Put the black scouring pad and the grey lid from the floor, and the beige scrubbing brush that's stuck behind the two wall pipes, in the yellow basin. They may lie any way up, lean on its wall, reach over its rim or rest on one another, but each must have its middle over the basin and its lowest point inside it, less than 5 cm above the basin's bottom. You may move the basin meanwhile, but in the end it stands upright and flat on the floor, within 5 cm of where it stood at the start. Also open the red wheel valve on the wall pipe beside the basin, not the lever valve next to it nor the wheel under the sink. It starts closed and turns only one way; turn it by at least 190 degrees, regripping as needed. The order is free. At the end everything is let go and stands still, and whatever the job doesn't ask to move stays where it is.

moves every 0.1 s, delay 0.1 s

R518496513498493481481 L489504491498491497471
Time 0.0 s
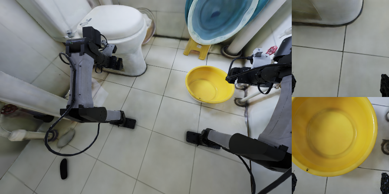C564 R601609319511588546597500478094 L442609355511588547597500477094

R536493526496487462481 L479507481495481494471
R547491541490480446490 L459516464491465492484
R551489551485477437500 L447519450489453491500
R551488553478480434500 L441526438485444491500
R551486551475485434500 L441529434484440491500
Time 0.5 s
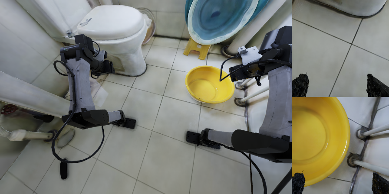C564 R610610329540582542589455503076 L428614347501591542599493513066

R551480548473492435500 L443533431482437491500
R550476546473498436500 L444533429482435492500
R550471546472506439500 L448531427482433493500
R549469545472512442500 L451528426483433494500
R546469542476518450500 L451526425484432495500
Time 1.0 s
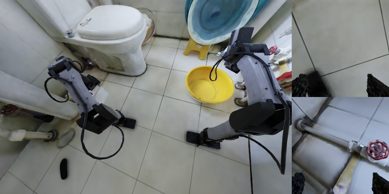C564 R627611350584549525536417542076 L403627323486597518554492584066

R541464538482521458500 L450526426484432496500
R534461530491521468500 L453527425484433495500
R529464521496520476500 L455527424484434495500
R523471510498518484500 L456526423485436497500
R518479506500515489500 L458526423484438498500
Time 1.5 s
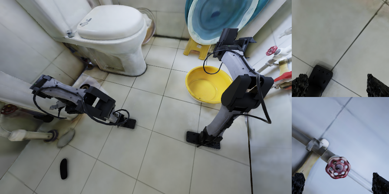C564 R640608367599513504508421561076 L382638294492599490467507594066

R510487503500509494500 L458523423484442501500
R505495501499504497500 L456519423483445504500
R503497500500503498500 L455518422481449508500
R503497499501503498500 L456518422480451509500
R503498499501503498500 L457520422479454511500
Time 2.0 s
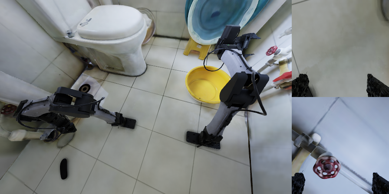C564 R642605369600507498507423563076 L365651266508596474413520546066

R503499499501503499500 L457520421477456512500
R503500498502503499500 L459520421476459514500
R503500498501503499500 L460520421475460515500
R503500498502503499500 L465518427476464515500
R503501499502502499500 L469516433476468514500
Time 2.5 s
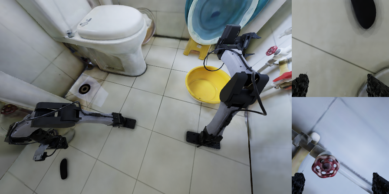C564 R642605368600506497507423563076 L347662238512591460401509491066

L478511446480474511500
R501498500 L484507457482480508500
R500498500 L492503468486485505500
L497501475489489502500
L504501484494493499500
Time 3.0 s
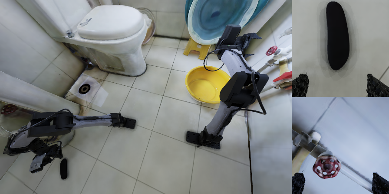C564 R643605368600506495507422562076 L337669223511585448407491465066

L508501490497496496500
L510500493498497495500
L510500493498498494500
L509500493498498494500
L509500493498498494500
L510501494498498494500
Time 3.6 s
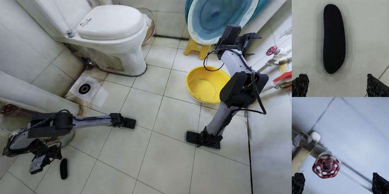C564 R643605368600506495507421561076 L336669221511584447408488463066

L511501494498498494500
L511501495498498494500
L509500496498498495500
L506499497498499497500
L503498499
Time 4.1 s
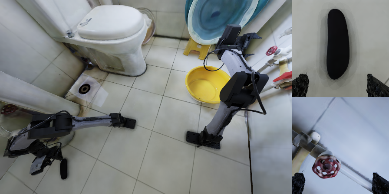C564 R643605368600506495507421561076 L338670220515583447408492461066

hold
hold
hold
hold
R497500490510500498484 L498508493501501499500
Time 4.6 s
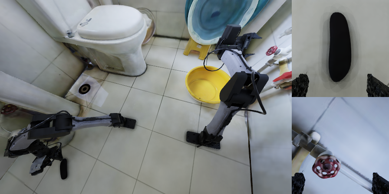C564 R643605368600506495507421561076 L339669220517582446408493461066

R495500480520500497484 L497515485
R493501467528498496492 L499523481502500496500
R493489460538495495500 L501528480502500495500
R499482455544493494500 L500526486502501496500
R507481457546492493500 L501521491502501496500
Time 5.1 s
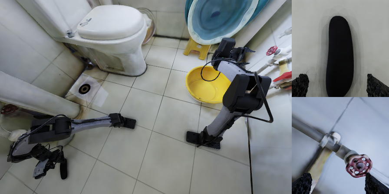C564 R641616358600505496506416553061 L341676215522582448409498458066

R525487461541492493500 L498514494
R537493466534492493500 L496511494501501499500
R548492474525496493500 L496507495
R552489481518500493500 L495505496
R544485491514502494500 L497504498
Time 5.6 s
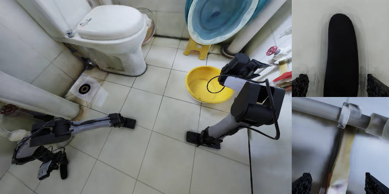C564 R655621338600501495502404527061 L342681213525582449410501456066

R536492498508504497500 L497503499
R529494507506502498500 L498503499
R526492509506502498500 L498503499
R522492507506501498500 L498503499
R518494507505500498500 L498502499
